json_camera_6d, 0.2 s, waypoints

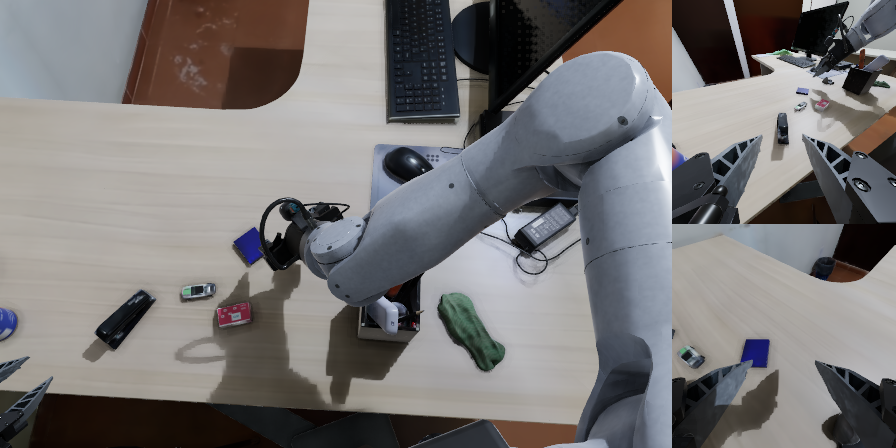R -86 8 821, -42 -17 89, 77 -58 26, 76. L -435 217 679, 48 -48 73, 84 50 -22, 49. Camera 836, 0 -40 -92
{"right": {"position": [-0.086, 0.008, 0.821], "rotation": [-0.475, -0.794, -0.380, 0.771, -0.583, 0.256], "gripper": 0.076}, "left": {"position": [-0.435, 0.217, 0.679], "rotation": [0.260, -0.717, -0.646, 0.837, 0.501, -0.219], "gripper": 0.049}}

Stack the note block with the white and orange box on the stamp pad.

{"right": {"position": [-0.031, -0.042, 0.787], "rotation": [-0.465, -0.799, -0.380, 0.781, -0.573, 0.248], "gripper": 0.082}, "left": {"position": [-0.435, 0.217, 0.678], "rotation": [0.260, -0.718, -0.646, 0.838, 0.501, -0.219], "gripper": 0.050}}
